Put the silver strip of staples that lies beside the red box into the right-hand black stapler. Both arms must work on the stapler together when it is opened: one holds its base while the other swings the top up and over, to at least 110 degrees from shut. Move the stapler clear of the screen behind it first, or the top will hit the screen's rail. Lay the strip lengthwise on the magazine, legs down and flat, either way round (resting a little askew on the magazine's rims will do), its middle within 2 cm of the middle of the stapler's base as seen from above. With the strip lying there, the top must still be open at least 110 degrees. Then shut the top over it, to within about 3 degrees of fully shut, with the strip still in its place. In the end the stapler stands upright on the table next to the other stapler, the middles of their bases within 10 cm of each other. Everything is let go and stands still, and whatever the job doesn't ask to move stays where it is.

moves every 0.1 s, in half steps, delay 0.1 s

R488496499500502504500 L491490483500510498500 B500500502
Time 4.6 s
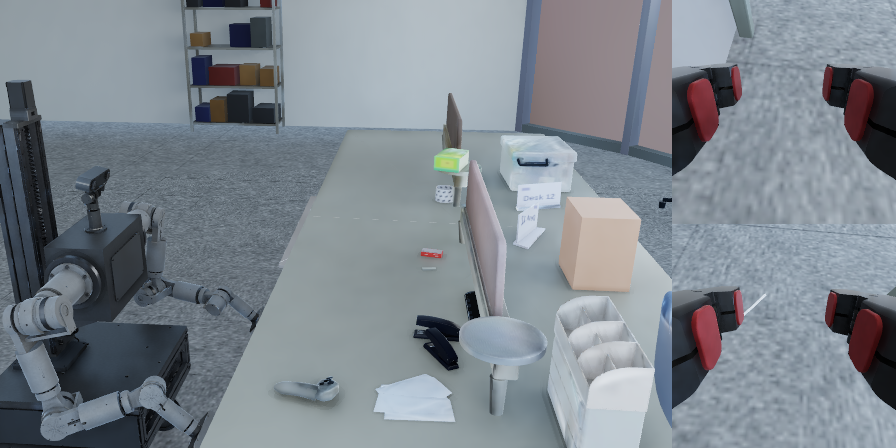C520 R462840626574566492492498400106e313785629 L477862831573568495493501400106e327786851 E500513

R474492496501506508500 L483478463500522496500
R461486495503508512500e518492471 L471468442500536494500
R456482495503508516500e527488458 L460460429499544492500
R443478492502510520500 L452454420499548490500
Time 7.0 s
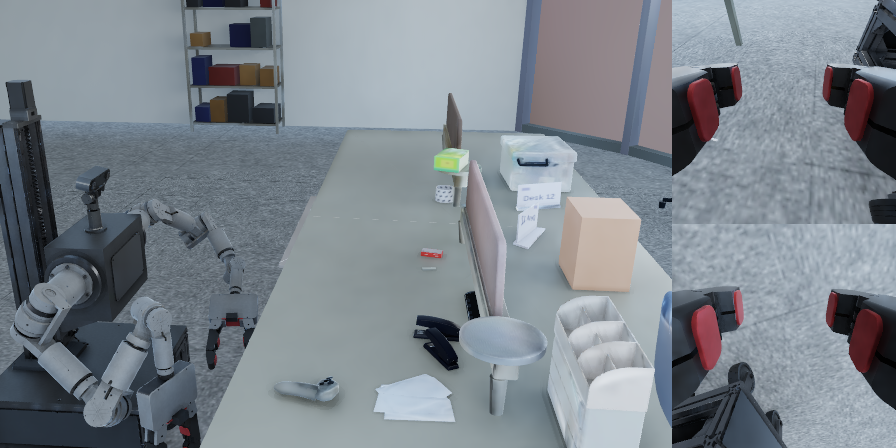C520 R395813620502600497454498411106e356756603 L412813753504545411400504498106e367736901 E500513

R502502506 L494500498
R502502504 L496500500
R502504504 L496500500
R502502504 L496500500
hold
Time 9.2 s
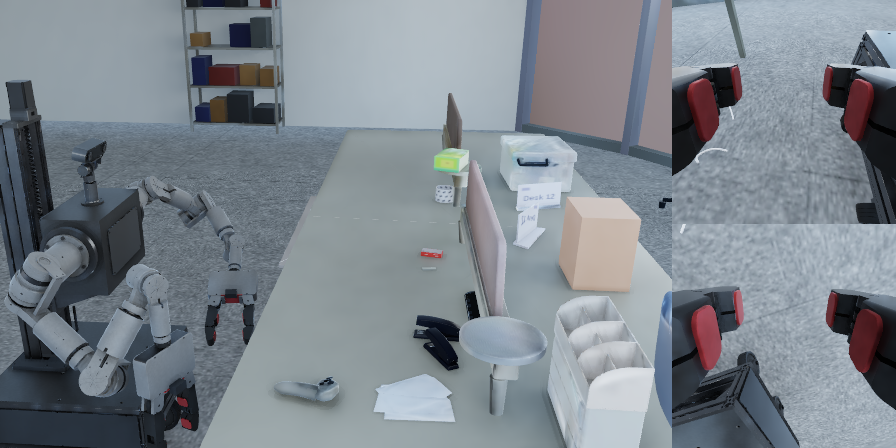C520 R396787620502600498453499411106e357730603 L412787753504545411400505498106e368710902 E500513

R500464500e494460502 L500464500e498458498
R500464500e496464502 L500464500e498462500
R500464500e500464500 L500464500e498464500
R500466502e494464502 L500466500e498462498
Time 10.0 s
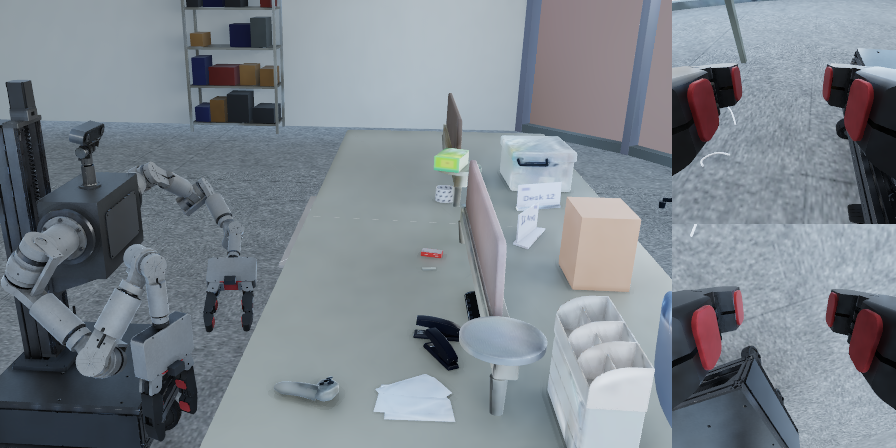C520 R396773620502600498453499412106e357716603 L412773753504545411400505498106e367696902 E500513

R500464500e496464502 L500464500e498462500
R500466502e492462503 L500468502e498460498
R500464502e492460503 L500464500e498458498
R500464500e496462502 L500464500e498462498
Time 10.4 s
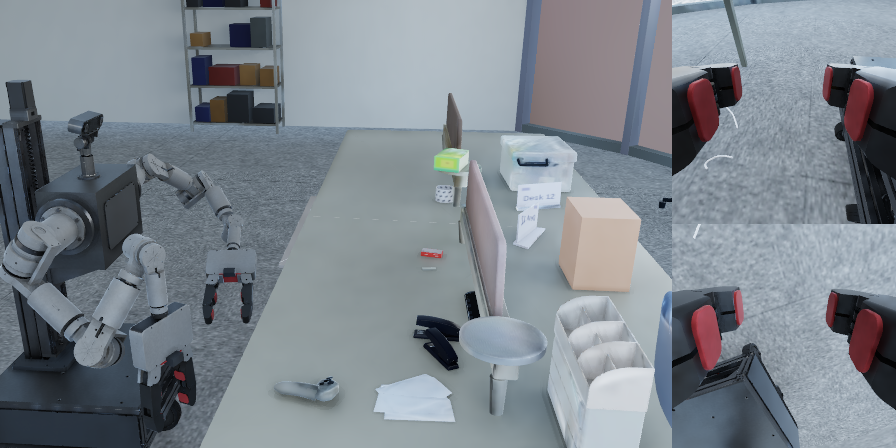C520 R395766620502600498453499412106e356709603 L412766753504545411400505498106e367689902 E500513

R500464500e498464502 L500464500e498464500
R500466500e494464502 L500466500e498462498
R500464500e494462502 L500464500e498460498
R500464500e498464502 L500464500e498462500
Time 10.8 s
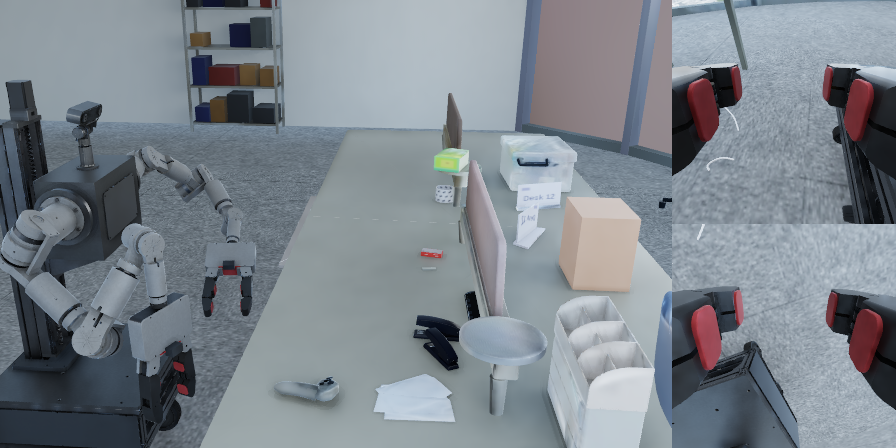C520 R395760620502600498453499412106e356703603 L412760752504545411400505498106e367683901 E500513

R500466500e494464504 L500466500e498462498
R502464500e494460502 L500464500e498458498
R502464500e496462500 L500464500e498462500
R500464500e500464500 L498464500e498464502
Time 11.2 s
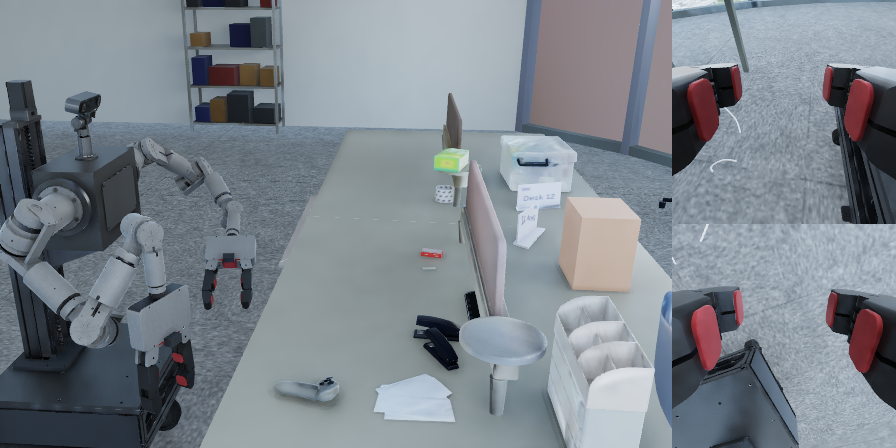C520 R396753620502600498453499412106e356695603 L412753753504545411400505498106e367676901 E500513

R500466500e494464502 L500466502e498462500
R500464502e494462502 L500464500e498460498
R500464500e498464502 L500464500e498462500
R500466500e494464504 L500466500e498462498
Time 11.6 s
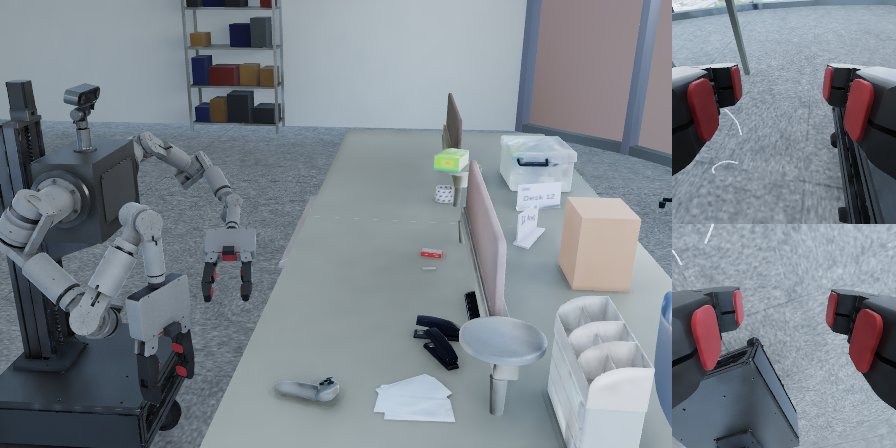C520 R396745620502600498453499411106e357688603 L412745753504545411400505498106e367668902 E500513

R500464500e494462504 L500464500e498460498
R500464500e496462502 L502462500e498462500
R500466502e492462503 L500466502e498460498
R502462502e494460502 L500462500e498458498
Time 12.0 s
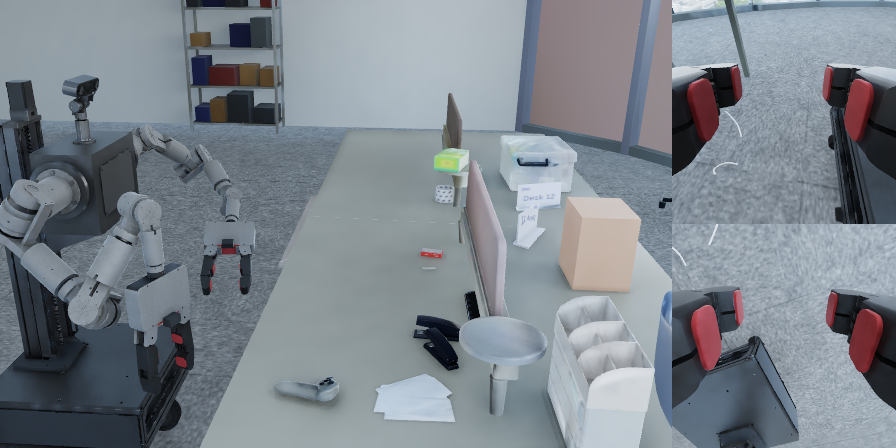C520 R396739620502600498453499412106e357682603 L412739753504545411400505498106e367662902 E500513

R500464500e496462502 L500464500e498462498
R500466500e492464505 L500466500e498460498
R500464500e492460505 L500464500e498458498
R500464500e494462502 L500464500e498460498
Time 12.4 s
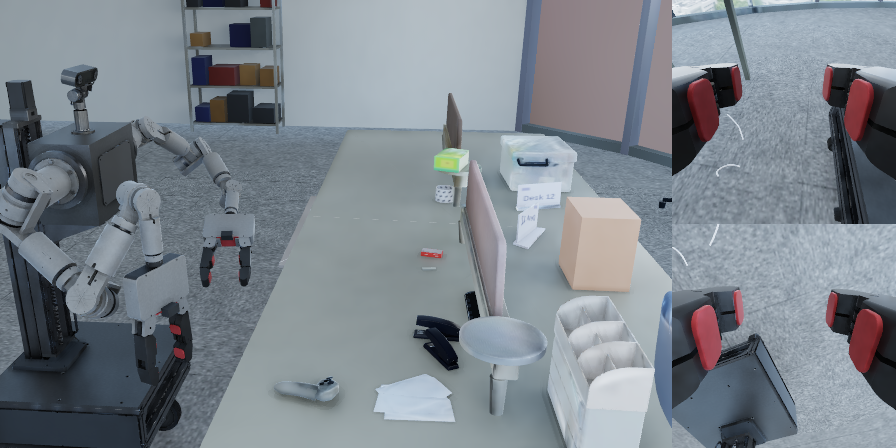C520 R395731620502600498453499412106e357674603 L412731753504546411400505498106e367654902 E500513

R500464500e498464502 L498464500e498462500
R500466500e494464502 L500466500e498462498
R500464500e494460502 L500464500e498460498
R500464502e496464502 L500464500e498462500
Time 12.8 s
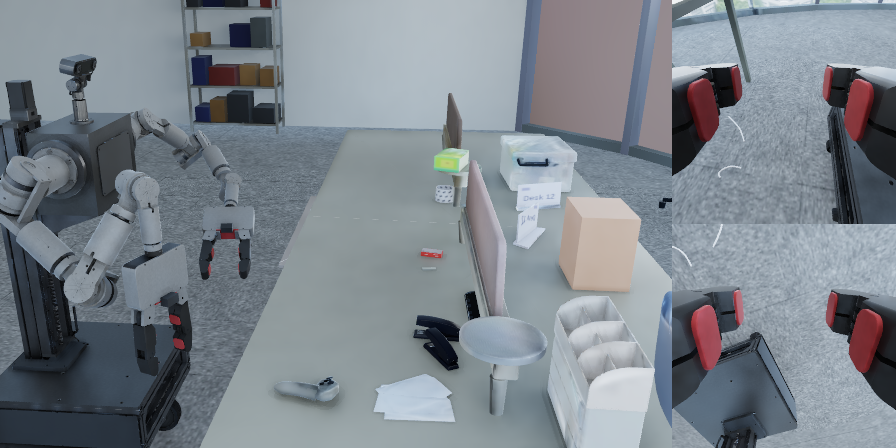C520 R396725621502600498453499412106e356668603 L412725753504545411400505498106e367648902 E500513

R500466502e494464504 L500466500e498460498
R500464500e492460505 L500464500e498458498
R500464500e496462502 L500464500e498462498
R500464500e498464500 L500464500e498464500
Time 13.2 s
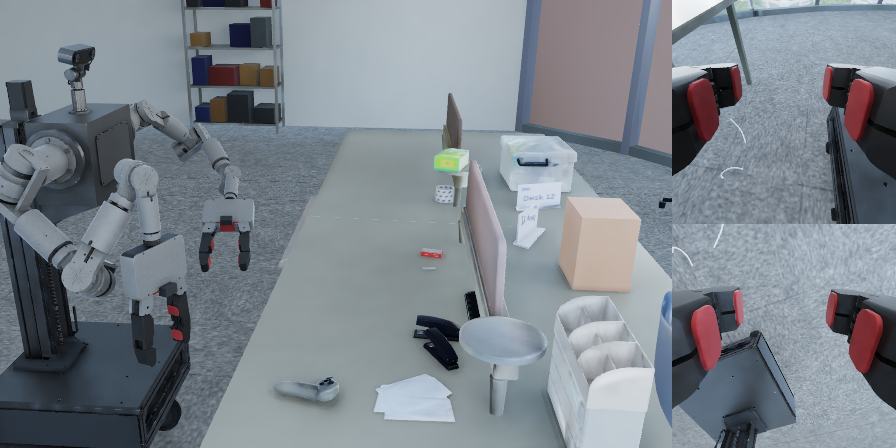C520 R396717620502600498453499412106e356660603 L412718753504546411400504498106e367640901 E500513

R500466500e494464502 L500466500e498462498
R500476500e494474502 L500476500e498472498
R500490500e498490502 L500490500e498488500
Re498498502 Le498496500
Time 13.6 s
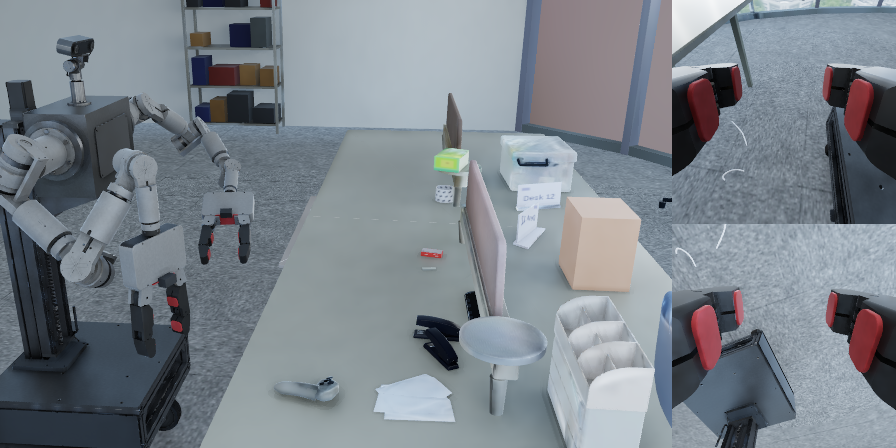C520 R395713620502600498453499412106e356655603 L412713753504545411400505498106e367636902 E500513

Re498498500 Le498498500
Re498498500 Le498498500
Re498498502 Le498498500
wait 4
R500484500e500484500 L500484500e498486502
R500472500e500470500 L500472502e498470502
R502466502e494464502 L500468502e498464498
R500464500e494462502 L500464500e498460498
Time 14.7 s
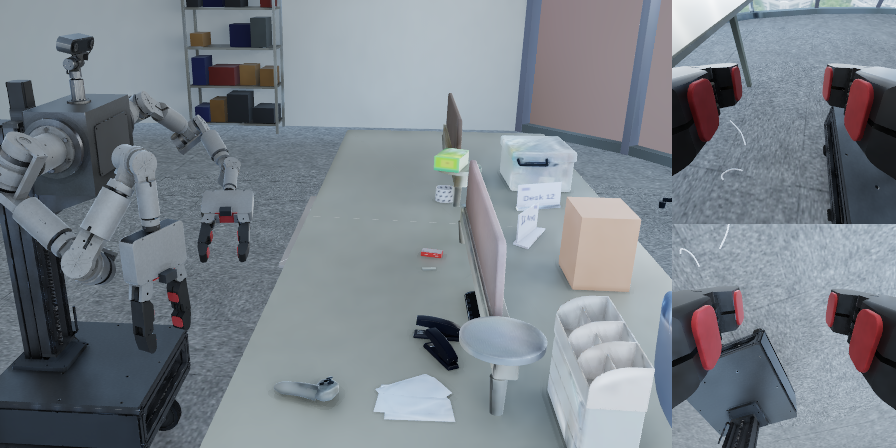C520 R396709621503600498453500412106e357652603 L411709753504545411400504498106e367632902 E500513

R500466500e490464505 L500466500e498460496
R500464500e490460505 L500464500e498458496
R500464500e494462502 L500464500e498460498
R500464500e496464502 L500464500e498462500
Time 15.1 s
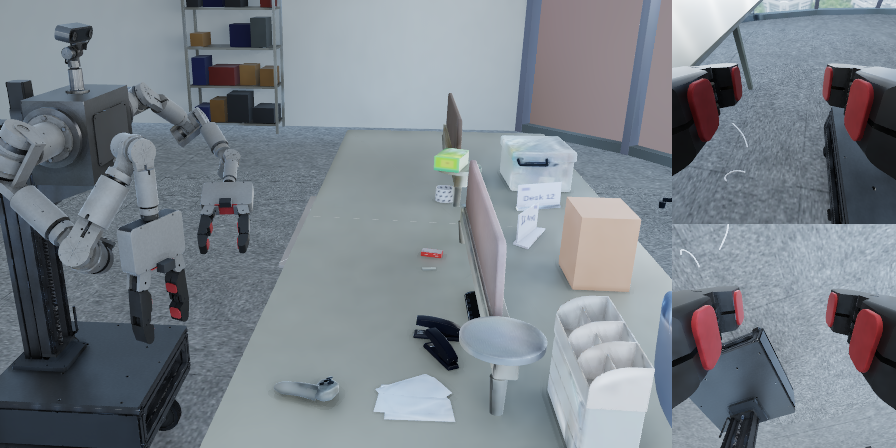C520 R395702620502600498453499412106e357645602 L412702753504545411400504498106e367625902 E500513

R500466500e492464505 L500466500e498462498
R500462500e492460503 L500464498e498460498
R500464500e496462502 L500464500e498462498
R500466500e492464505 L500466502e498460498
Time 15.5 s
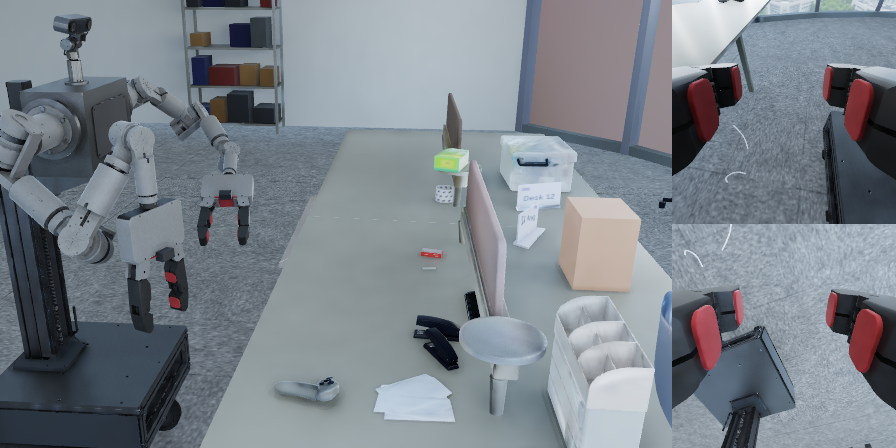C520 R396695621502600498453499411106e357638602 L412695753504545411400504498106e367618902 E500513

R500464500e492460505 L500464500e498458498
R500464500e494462502 L500462498e498462498
R500470500e498470500 L500470500e498468500
R500486500e494484502 L500486500e498482498
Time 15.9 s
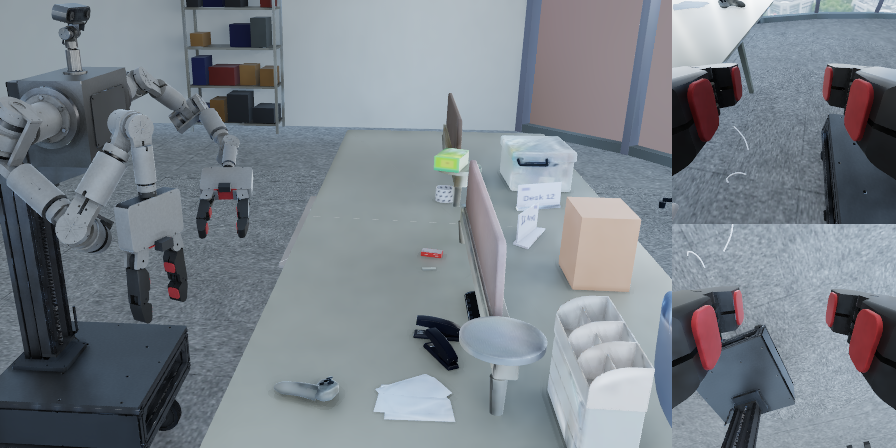C520 R396688621502600498454499411106e357632603 L412688753504545411400505498106e367612902 E500513

R500494500e496492502 L500494500e498492500
Re498498502 Le498498500
Re498498500 Le498498500
Re498498500 Le498498500
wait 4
E465680
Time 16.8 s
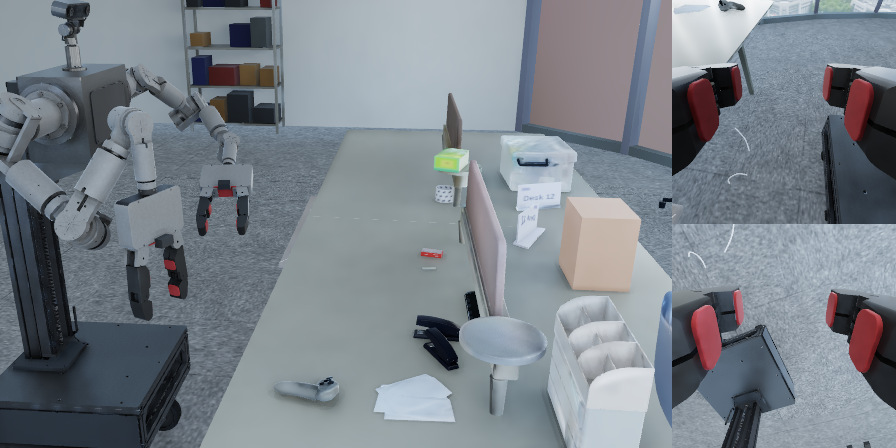C520 R396688620502600498453499412106e357631603 L412687753504545411400505498106e367611902 E497526

E465680
E488633
E499563
E500515
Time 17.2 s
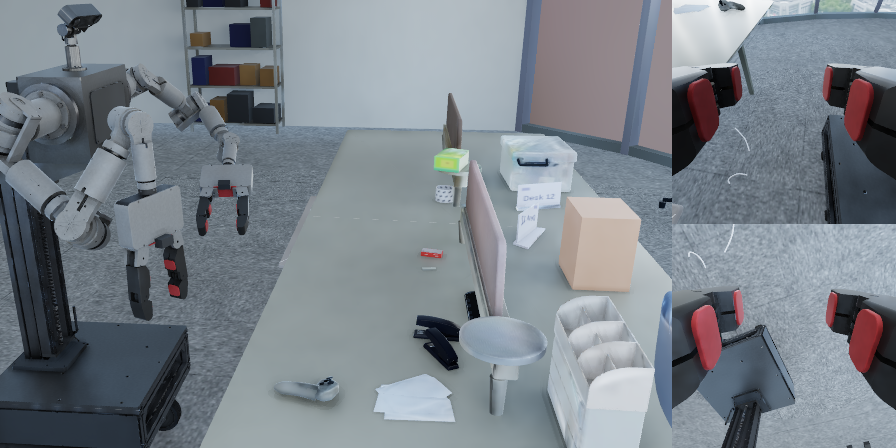C520 R396688620502600498453499412106e357631603 L412688753504545411400505498106e367611902 E493547

hold
hold
B505499499
B510499499
B515498499
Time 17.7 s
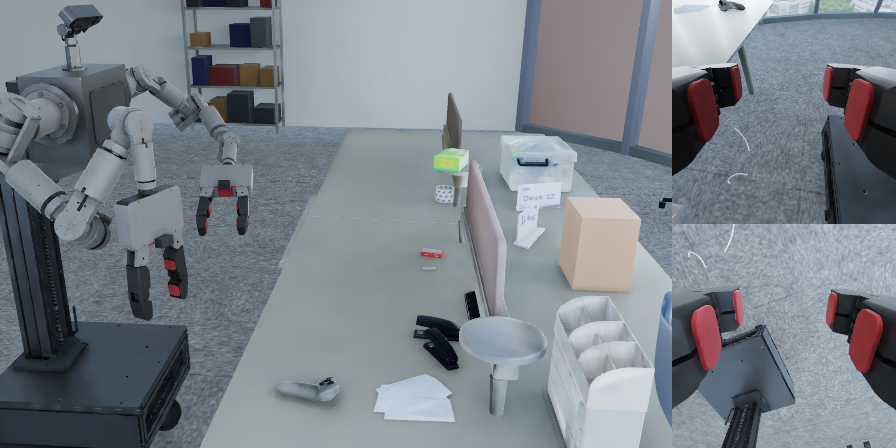C520 R396688620502600498453499412106e357631602 L412688753504545411400505498106e368611901 E493549

B519497499
B520496499
B520496499
B520496499
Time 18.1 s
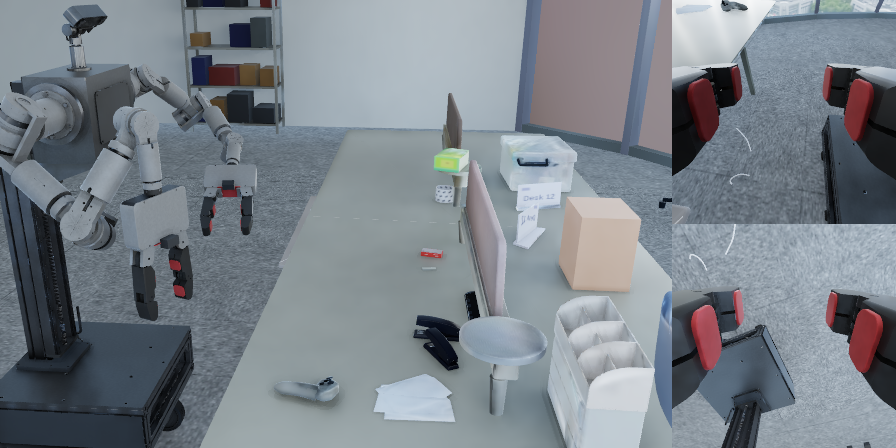C520 R401688619502600498453499412106e362631602 L417688752504545411400505498106e373611901 E493549

B520496499
B520496499
B521495499
B521495499
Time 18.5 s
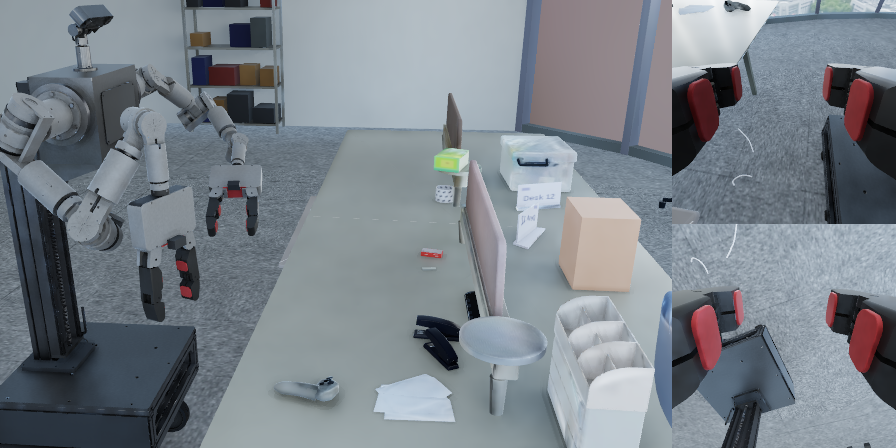C520 R405688618502600498453499412106e366631601 L421688750504545411400505499106e377611900 E493549

B521495499
B521496498
B520496498
B520496499
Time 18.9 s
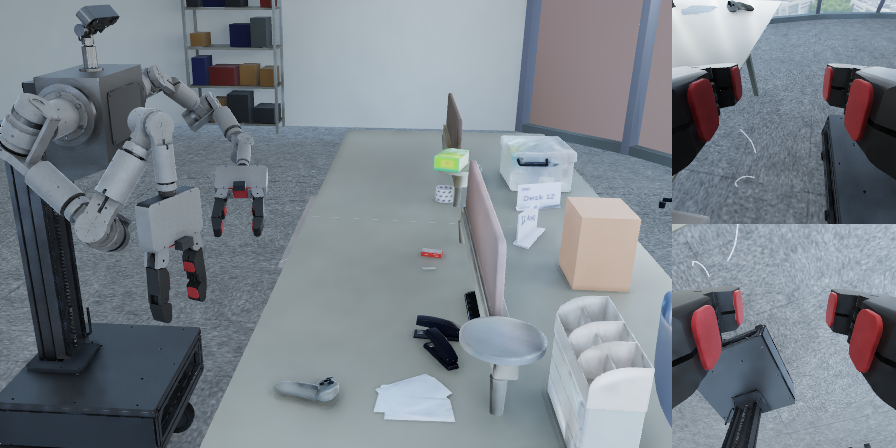C520 R410688617502600498453499412106e370631599 L426688749503545411400505499106e382611898 E493549

B520496499
B520496499
B521495499
B521495499
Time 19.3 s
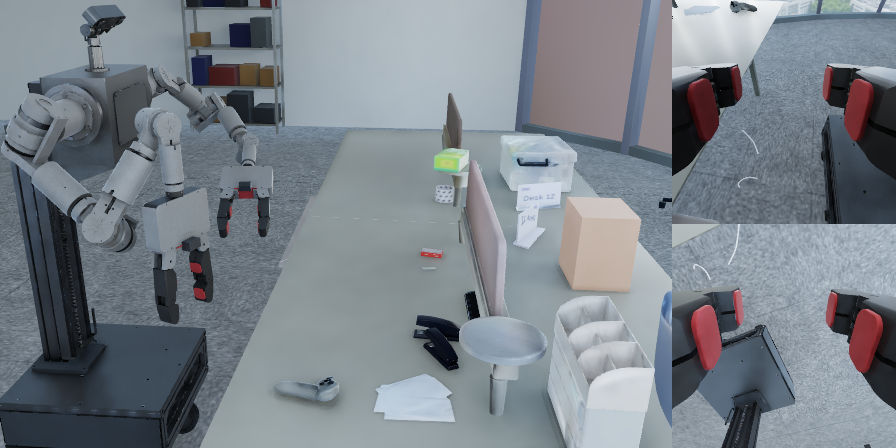C520 R415688615502600498453499412106e375631598 L432688748503545411400505499106e388611897 E493549

B521495498
B521496499
B520496499
B520496499
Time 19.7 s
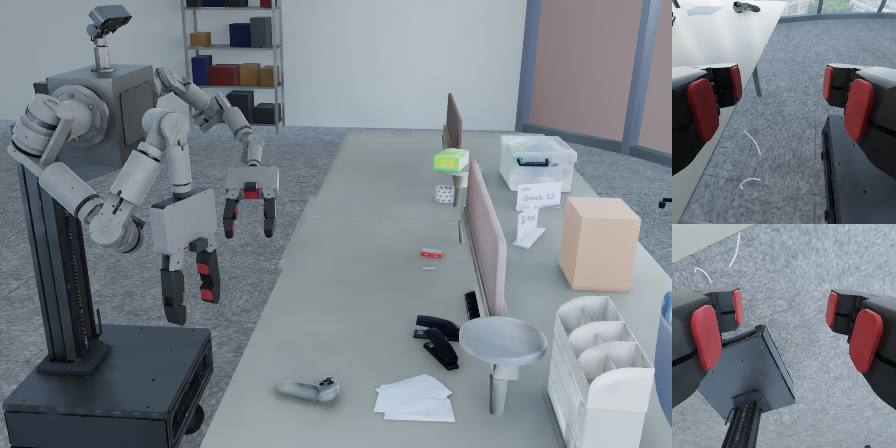C520 R419688614502600498453499412106e380631596 L436688746503545411400505499106e393611895 E493549

B520496498
B520495498
B520495499
B521495499
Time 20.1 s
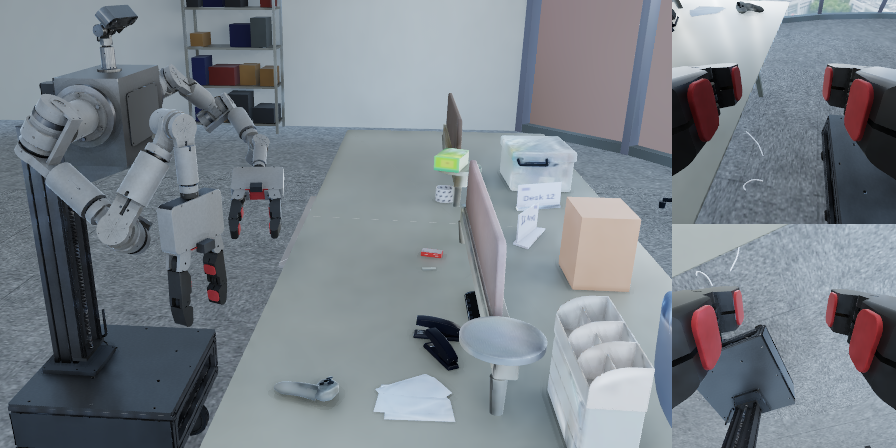C520 R423688613502600498452499412106e384631595 L441688745503545411400505499106e398611894 E493549

B521496499
B521496499
B521496499
B520496499
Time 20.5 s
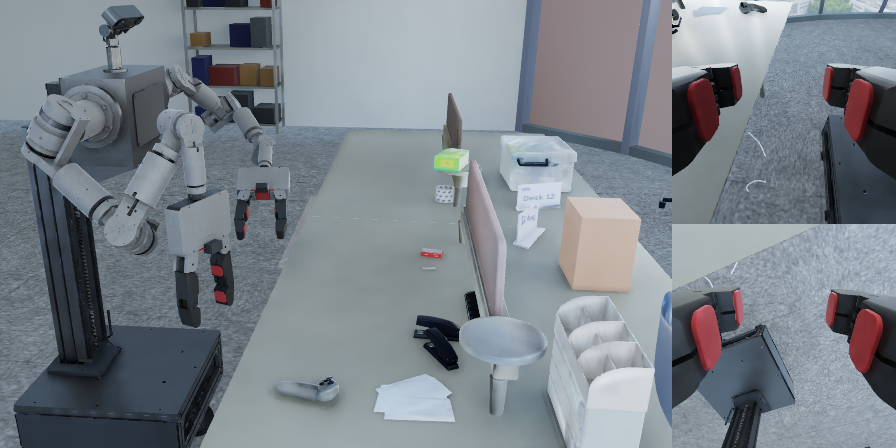C520 R428688611502600498452499412106e388631594 L445688743503545411400505499106e403611893 E493549

B520496499
B520495499
B520495499
B521495498
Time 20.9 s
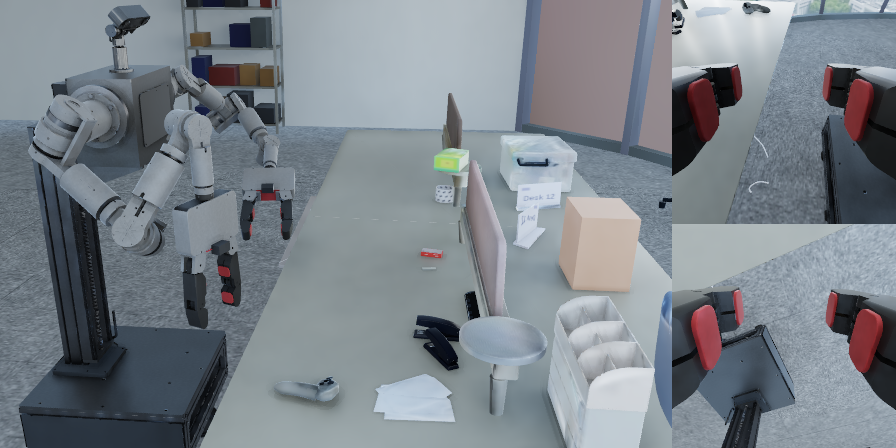C520 R432688610502600498452499412106e393631593 L450688742503545411400505500106e408611892 E493549

B521496498
B521496498
B520496499
B520496499
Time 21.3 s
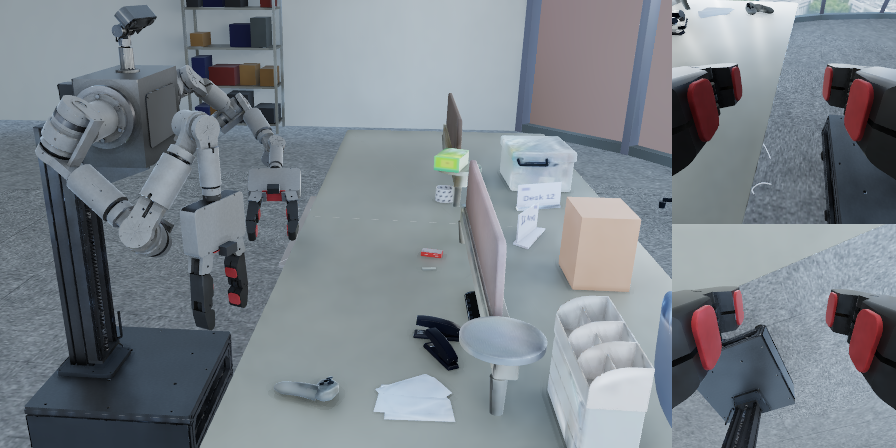C520 R437688608502600498452499412106e397631591 L455688740502545411400505500106e413611890 E493549

B520495499
B520495499
B521495499
B521496499
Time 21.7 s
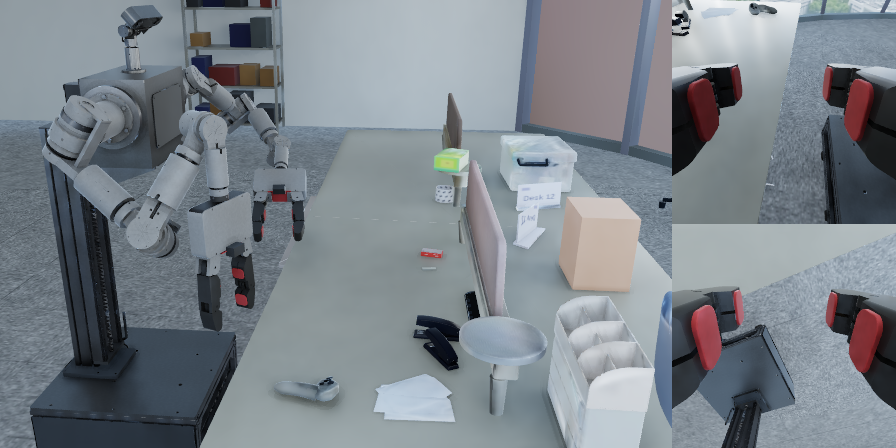C520 R442688607502600498452499412106e402631590 L460688739502545411400505500106e418611889 E493549

B521496499
B521496499
B520496499
B520496498
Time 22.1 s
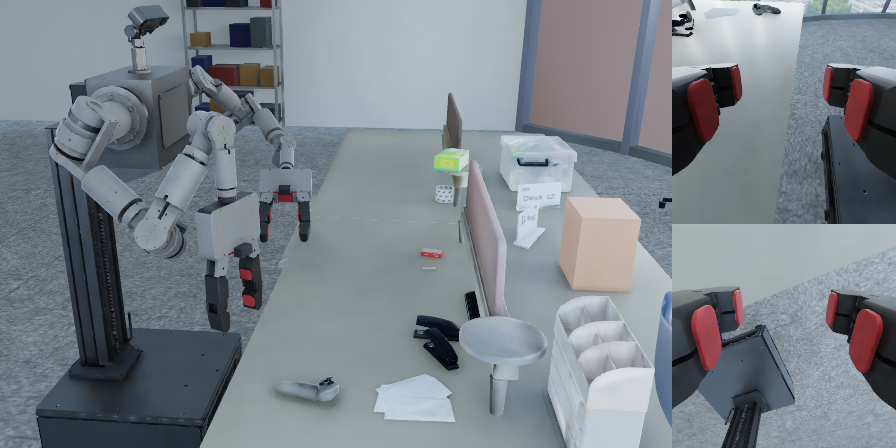C520 R446688606502600498452499412106e407631589 L465688738502545411400505500106e423611887 E493549

B520496498
B520495499
B521495499
B521495499
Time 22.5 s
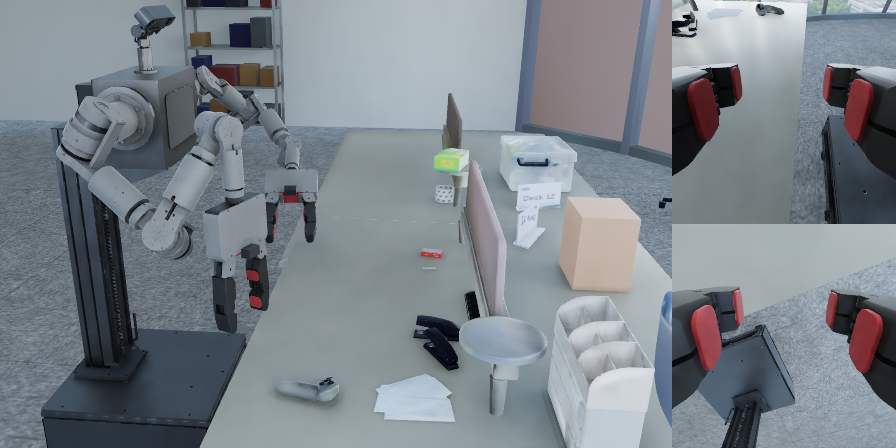C520 R451688604502600498452499413106e411631587 L469688736502545411400505500106e428611886 E493549

B521496499
B521496499
B520496499
B520496498
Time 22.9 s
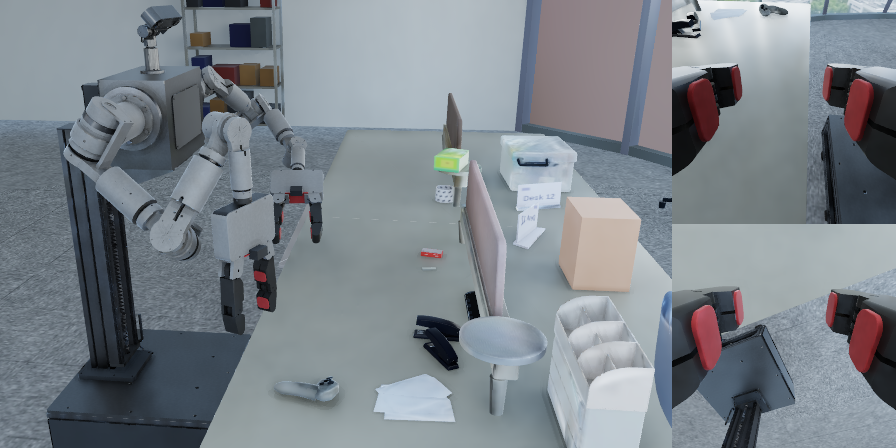C520 R455688603502600498451499413106e416631586 L474688735502545411400505501106e433611885 E493549

B520496499
B520495499
B521495499
B521495499
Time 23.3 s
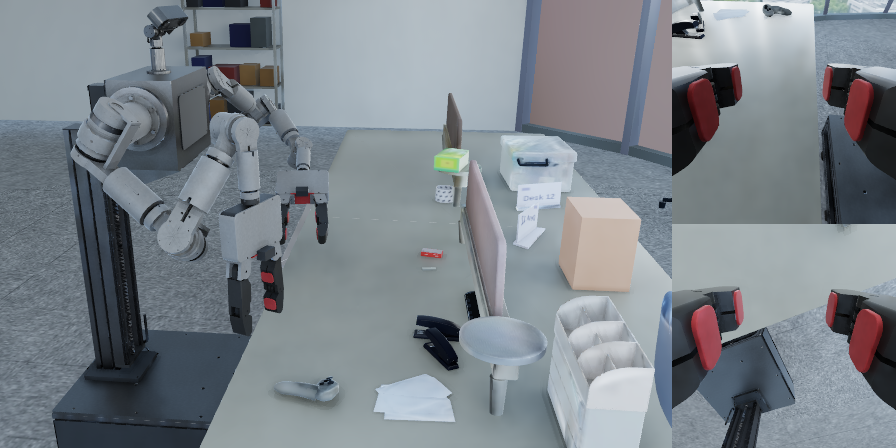C520 R460688601502600498451499413106e421631584 L480688733502545411400505501106e439611883 E493549

B521496498
B521496499
B520496499
B520496499
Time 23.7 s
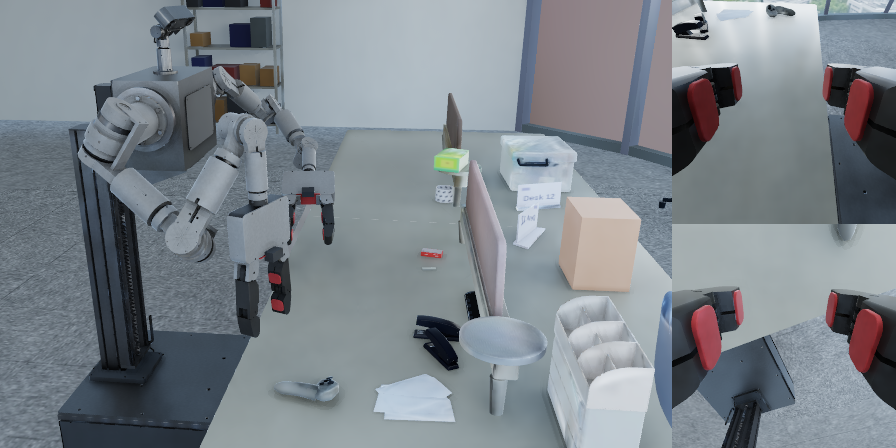C520 R464688600502600498451499413106e425631583 L484688732501545411400505501106e443611882 E493549

B520496499
B520496498
B521495498
B521495498
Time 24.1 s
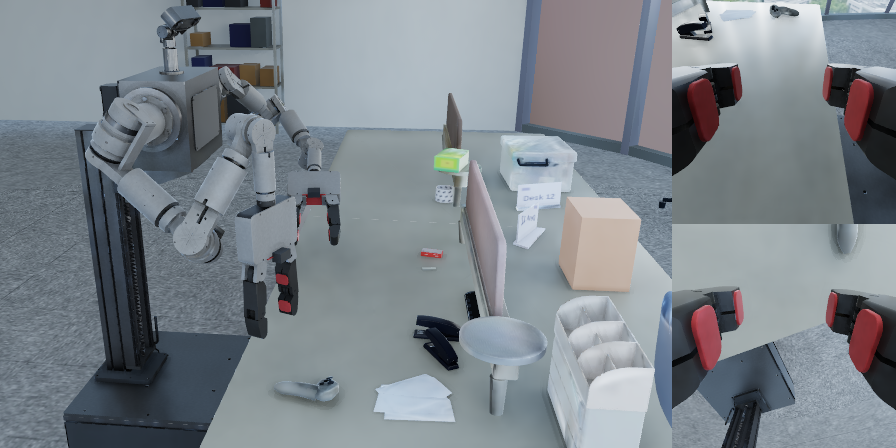C520 R469688598502600498451499413106e430631582 L489688730501545411400505501106e449611880 E493549

B521495499
B521496499
B520496499
B520496499
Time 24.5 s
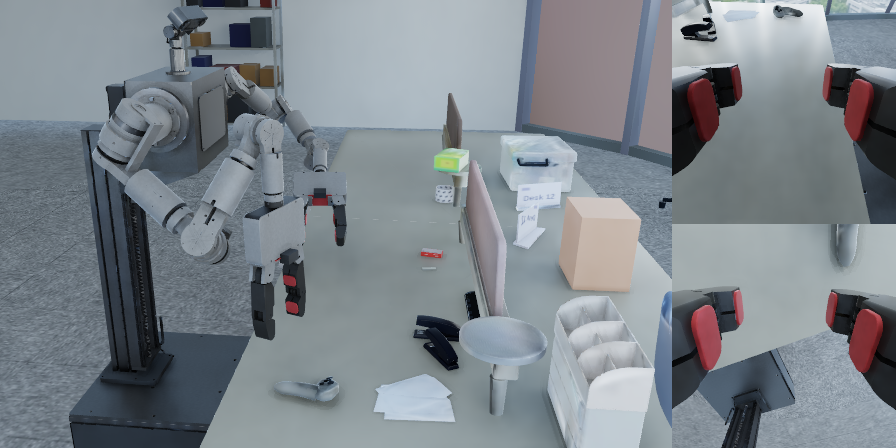C520 R474688597502600498451499413106e434631580 L494688728501545411400505501106e454611879 E493549

B520496499
B520496499
B521495499
B521495499
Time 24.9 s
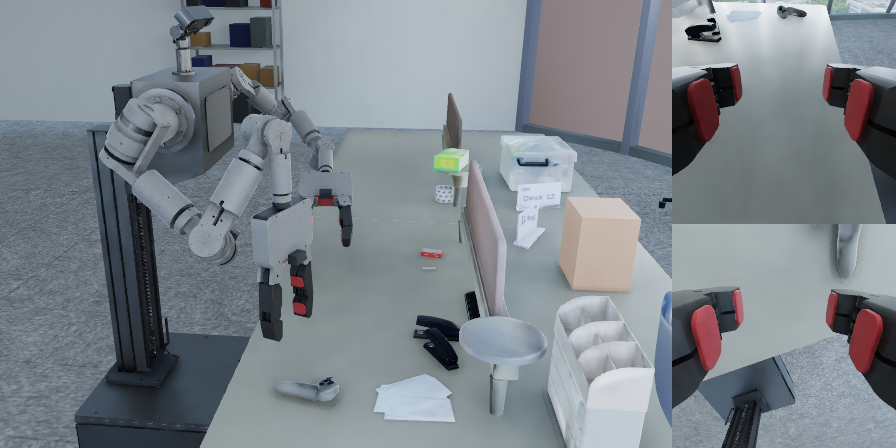C520 R478688595502600498451499413106e438631579 L498688727501545411400505501106e458611877 E493549

B521495499
B521496498
B520496498
B520496499
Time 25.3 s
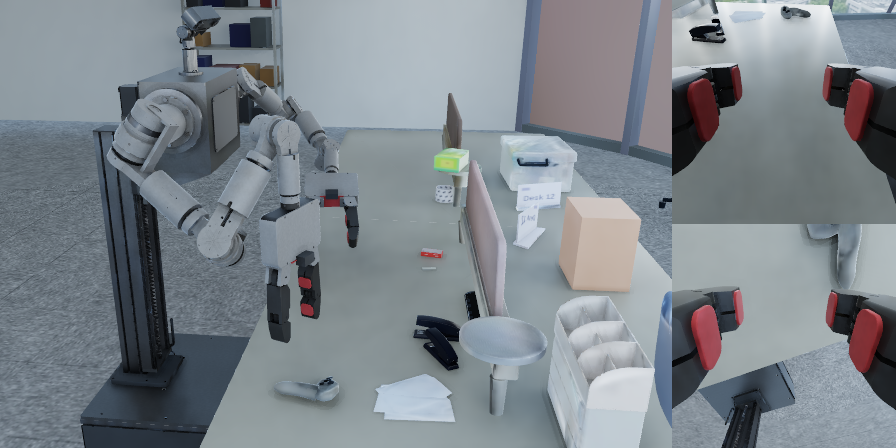C520 R483688594502600498450499413106e443631577 L503688725501545411400505502106e463611876 E493549

B520496499
B520496499
B521496498
B521495499
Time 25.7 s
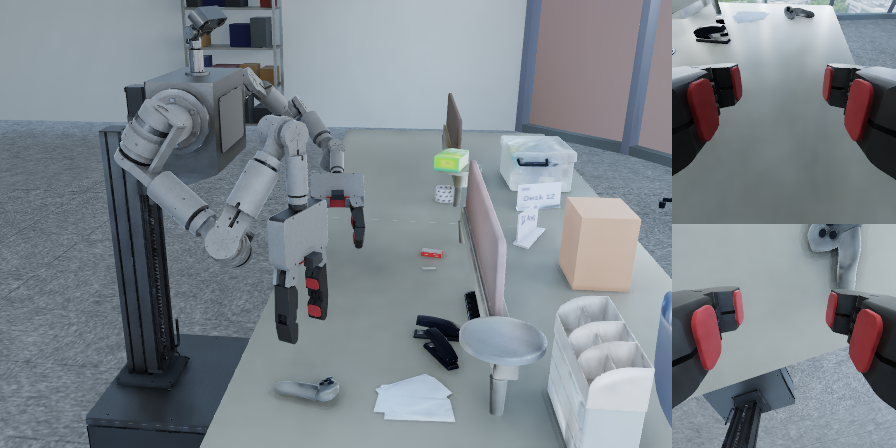C520 R487688592502600498450499413106e447631576 L508688724501545411400505502106e468611874 E493549

B521495499
B521495499
B520496499
B520496498
